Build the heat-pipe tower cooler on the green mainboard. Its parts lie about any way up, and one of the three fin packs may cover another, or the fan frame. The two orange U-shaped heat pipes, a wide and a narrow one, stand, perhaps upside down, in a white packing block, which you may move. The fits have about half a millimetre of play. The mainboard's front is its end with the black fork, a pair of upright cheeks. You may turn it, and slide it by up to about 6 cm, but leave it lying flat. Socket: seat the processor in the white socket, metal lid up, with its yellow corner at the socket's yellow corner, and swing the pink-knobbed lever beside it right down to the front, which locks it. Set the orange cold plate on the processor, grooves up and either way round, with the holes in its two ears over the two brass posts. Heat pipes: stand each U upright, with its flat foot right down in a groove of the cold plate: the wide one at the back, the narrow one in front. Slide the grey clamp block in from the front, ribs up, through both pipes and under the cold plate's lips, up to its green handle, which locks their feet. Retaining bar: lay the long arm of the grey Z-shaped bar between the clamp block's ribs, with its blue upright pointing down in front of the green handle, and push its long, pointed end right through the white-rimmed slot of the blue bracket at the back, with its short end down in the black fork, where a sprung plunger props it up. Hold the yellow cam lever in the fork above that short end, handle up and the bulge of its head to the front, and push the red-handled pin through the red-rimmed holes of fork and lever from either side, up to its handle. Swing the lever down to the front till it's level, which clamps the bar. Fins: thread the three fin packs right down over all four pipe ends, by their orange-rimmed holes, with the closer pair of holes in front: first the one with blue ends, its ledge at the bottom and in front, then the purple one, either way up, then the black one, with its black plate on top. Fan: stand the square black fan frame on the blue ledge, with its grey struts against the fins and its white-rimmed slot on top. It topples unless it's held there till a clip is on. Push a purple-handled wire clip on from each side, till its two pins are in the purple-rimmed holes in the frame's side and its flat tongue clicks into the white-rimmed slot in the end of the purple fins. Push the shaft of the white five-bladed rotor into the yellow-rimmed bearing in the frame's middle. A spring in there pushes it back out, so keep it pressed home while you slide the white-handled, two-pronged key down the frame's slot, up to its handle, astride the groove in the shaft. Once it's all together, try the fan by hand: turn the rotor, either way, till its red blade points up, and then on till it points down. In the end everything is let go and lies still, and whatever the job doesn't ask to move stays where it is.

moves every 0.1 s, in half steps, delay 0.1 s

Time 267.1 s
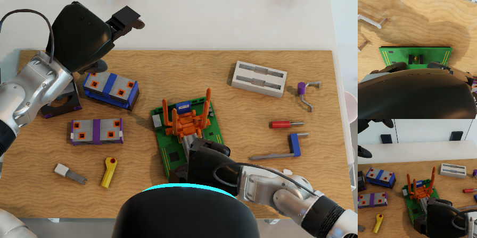C568 R506702313487588546404500474029e564661269 L475658349543582539564442550078e428636285

R496500514e498490520
R496498514
R498500514
R500500500500500500490
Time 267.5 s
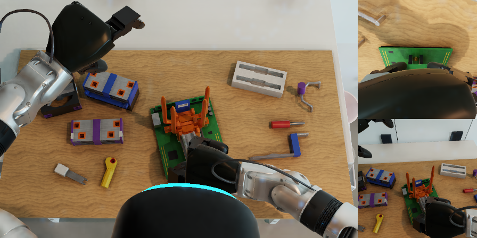C568 R505702314487588545404500473029e564660271 L475658349543582539564442550078e428636285

R500500500
hold
hold
hold
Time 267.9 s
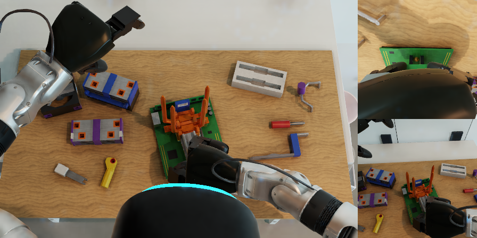C568 R505702314487588546404500473029e564660271 L475658349543582539564442550078e428636285

hold
R497496500501504502490
R497492500501508502490
R497492500501506502490
R498494501
hold
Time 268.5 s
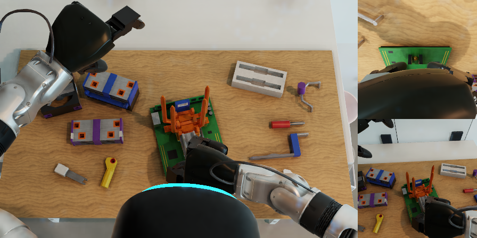C568 R505702313488588546403500475029e564661270 L475658349543582539564442550078e428636285

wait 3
R502500503
R504500505
R505502506
R503502507
R502502509
